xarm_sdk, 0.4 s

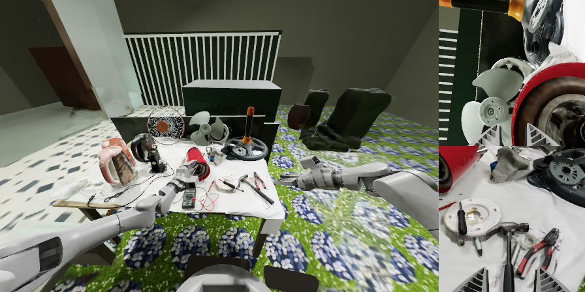R 535 -286 197, 60 47 -65, 61 -79 0, 43. L 699 175 164, 95 -29 -15, -17 -6 -98, 22. Base. Camera 48 25 711, 84 0 -54, 0 -100 0
right.set_servo_cartesian([534.7, -285.7, 196.9, -179.7, -49.7, 37.3])
right.set_gripper_position(308)
left.set_servo_cartesian([698.9, 175.1, 163.9, -98.6, -5.9, -106.0])
left.set_gripper_position(153)
base.move(0.0, 0.0, 0.0)

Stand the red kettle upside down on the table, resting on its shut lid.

right.set_servo_cartesian([534.7, -285.7, 196.8, -179.7, -49.7, 37.3])
right.set_gripper_position(315)
left.set_servo_cartesian([706.0, 173.0, 163.1, -98.6, -5.9, -106.0])
base.move(-0.1, 0.2, 0.0)
